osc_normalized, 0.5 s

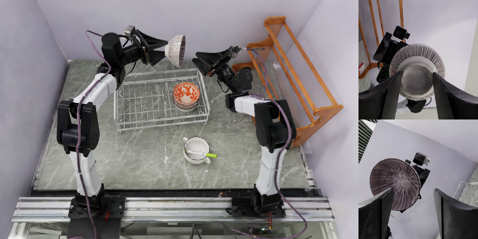R 493 -67 315, 61 69 38, 45 8 -89, 63. L 492 62 356, 50 -86 6, -2 6 100, 49. Camera -181 36 967, 52 -4 -85, -1 -100 4

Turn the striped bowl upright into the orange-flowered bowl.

[0.025, 0.227, -0.030, -0.001, 0.000, 0.002, -0.39, 0.000, 0.000, 0.000, 0.000, 0.000, 0.000, 0.90]
